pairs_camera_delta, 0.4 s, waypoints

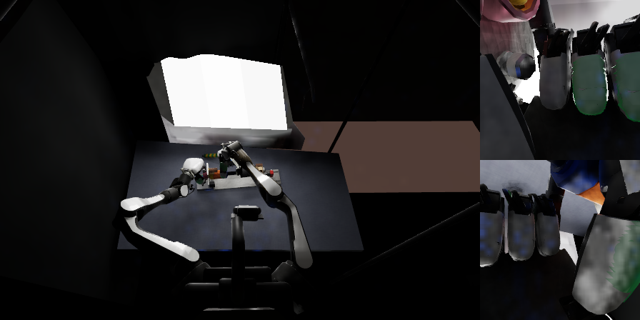R -86 68 1382, -46 83 33, 6 40 -91, 41, tips 29 107 71, 31 39 76, 19 75 5, 35 73 -7, 50 72 -24. L -182 80 1378, 76 19 62, -10 -91 40, 34, tips 39 -108 66, 38 -48 69, 19 -76 8, 34 -74 -5, 46 -74 -24. Camera 1294, 1 -54 -84

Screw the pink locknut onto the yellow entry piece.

R: position x=+0 y=+1 z=+0 rotation rx=-0.2 ry=+0.0 rz=+0.0 grip=-11 thumb thumb_x=+0 thumb_y=+1 thumb_z=+0 index index_x=+0 index_y=+0 index_z=+0 ring ring_x=+0 ring_y=+0 ring_z=+0 | L: position x=+0 y=+1 z=-1 rotation rx=+2.2 ry=-0.2 rz=+0.0 grip=-10 thumb thumb_x=+0 thumb_y=+0 thumb_z=+0 little little_x=+0 little_y=+0 little_z=+0
